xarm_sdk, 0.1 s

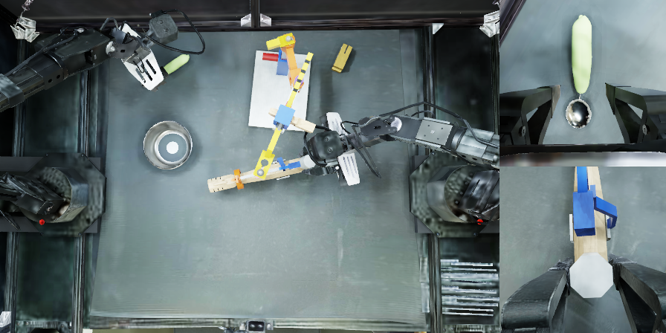R 68 -109 100, -23 70 -68, 97 24 -7, 28. L 305 236 49, 15 -21 -97, -83 -56 -1, 46. Camera 1 -7 855, 8 2 -100, 0 -100 -2
right.set_servo_cartesian([68.2, -108.7, 100.2, -174.1, -46.9, 99.8])
right.set_gripper_position(381)
left.set_servo_cartesian([305.2, 235.7, 48.7, -179.6, -14.7, -55.8])
left.set_gripper_position(624)

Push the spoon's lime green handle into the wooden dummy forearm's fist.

right.set_servo_cartesian([68.1, -108.8, 100.0, -174.0, -46.9, 99.8])
right.set_gripper_position(0)
left.set_servo_cartesian([310.1, 234.8, 32.0, -179.5, -15.3, -55.2])
left.set_gripper_position(639)
